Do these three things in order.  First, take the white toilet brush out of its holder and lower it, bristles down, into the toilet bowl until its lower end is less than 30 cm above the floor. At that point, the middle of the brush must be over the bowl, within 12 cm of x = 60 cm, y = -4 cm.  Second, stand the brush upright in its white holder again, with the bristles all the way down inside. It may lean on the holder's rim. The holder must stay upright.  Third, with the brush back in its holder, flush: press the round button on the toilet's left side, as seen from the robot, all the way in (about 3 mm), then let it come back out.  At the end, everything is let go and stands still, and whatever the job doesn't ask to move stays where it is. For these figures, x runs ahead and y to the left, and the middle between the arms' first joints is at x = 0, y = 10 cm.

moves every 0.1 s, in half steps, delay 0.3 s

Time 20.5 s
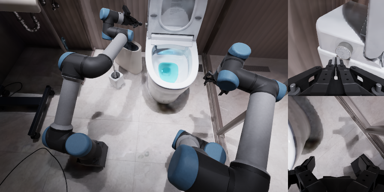C560 R598687364501600501570500429085 L498692518582547532536501407001

L504504501
L504504501
hold
hold
hold
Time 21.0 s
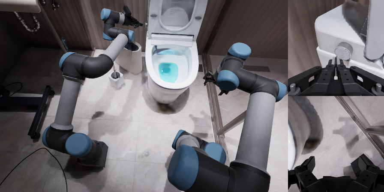C560 R598687364501600501570500429085 L499693518582547532536501407001

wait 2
L500498500
L502500499
L504500499
L506500498
L506500500
L508502500
L508502500
L508502500
L508502500
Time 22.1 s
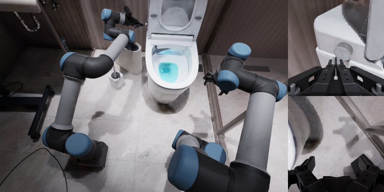C560 R598687364501600501570500429085 L500693519582547532536501407001

L508502500
L508500500
L506500500
L506500500
L504500501
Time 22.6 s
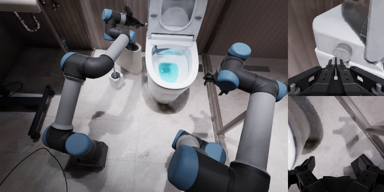C560 R598687364501600501570500429085 L501694518582547532536501407001

L502500499
L502498499
L504498499
hold
L504498499
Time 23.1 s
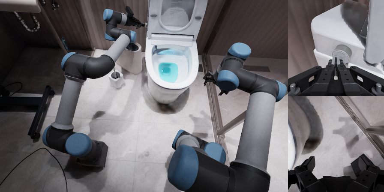C560 R598687364501600501570500429085 L503694518582547532536501407001

L504498499
L504498499
L506498498
L506498498
L500500500
